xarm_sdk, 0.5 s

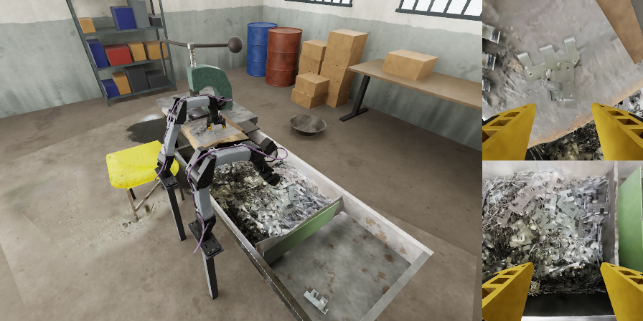R 384 -232 283, 48 0 -88, -1 -100 0, 92. L 439 388 240, 21 17 -96, 83 -55 9, 73. Camera -211 -860 1067, 44 65 -62, 83 -56 0
right.set_servo_cartesian([384.0, -232.5, 282.9, -179.7, -28.9, -0.7])
right.set_gripper_position(840)
left.set_servo_cartesian([439.2, 388.1, 239.7, 174.8, -15.0, 58.1])
left.set_gripper_position(667)

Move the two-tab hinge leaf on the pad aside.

right.set_servo_cartesian([385.3, -232.3, 284.9, -179.7, -29.2, -0.7])
right.set_gripper_position(847)
left.set_servo_cartesian([439.3, 387.3, 223.1, 176.5, -13.0, 57.7])
left.set_gripper_position(672)
